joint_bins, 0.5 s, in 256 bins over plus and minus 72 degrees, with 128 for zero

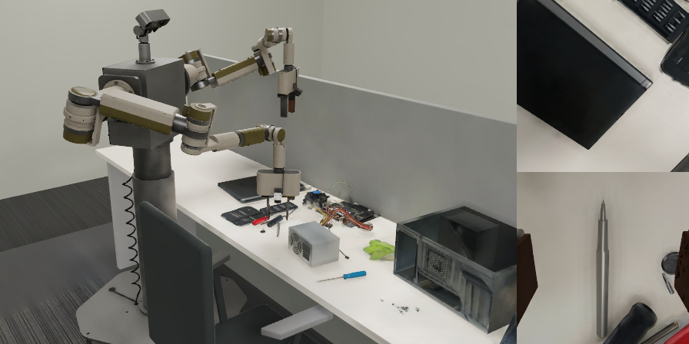R joints -16 102 -57 -105 -85 -36, 483 30 87, 0 -1 -100, -96 -28 0, 58. L joints -24 36 -109 -111 103 -56, 410 367 385, 0 -1 -100, -3 -100 1, 84. Camera 1030 -1678 907, -32 88 -34, 94 34 0

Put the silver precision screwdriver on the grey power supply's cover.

127 128 129 127 128 127 171 128 128 128 128 128 128 255
